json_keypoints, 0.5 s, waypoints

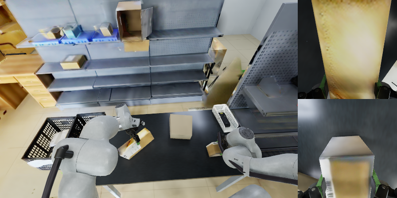R 359 -436 122, 20 -1 -98, -98 -3 -20, 79. L 461 171 100, -28 -22 -93, -74 -57 36, 76. Camera -49 57 1103, 69 0 -72, -4 -100 -4
{"right": {"points": [334.6, -434.0, 239.2, 407.3, -434.4, 131.6, 310.4, -437.2, 111.7]}, "left": {"points": [494.8, 198.2, 212.2, 425.1, 143.9, 117.7, 496.5, 198.5, 82.9]}}

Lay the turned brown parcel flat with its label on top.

{"right": {"points": [303.5, -508.4, 241.9, 384.7, -478.6, 153.5, 336.6, -496.3, 123.3]}, "left": {"points": [516.4, 236.6, 204.4, 470.1, 158.3, 121.3, 493.1, 197.9, 89.8]}}
